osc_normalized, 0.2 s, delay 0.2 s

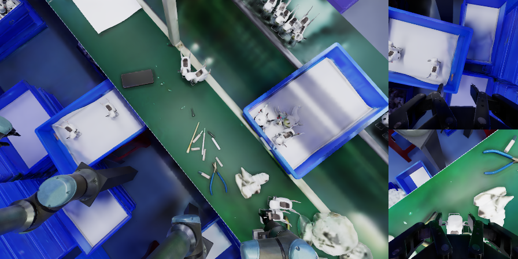R 298 -490 126, 0 0 -100, 83 56 0, 59. L 14 715 51, 0 0 -100, -98 18 0, 60. Camera 376 -88 1014, 13 6 -99, 51 -86 1

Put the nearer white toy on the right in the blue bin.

[-0.001, 0.000, -0.045, 0.000, 0.000, 0.000, -0.36, 0.000, 0.000, 0.000, 0.000, 0.000, 0.000, -0.36]
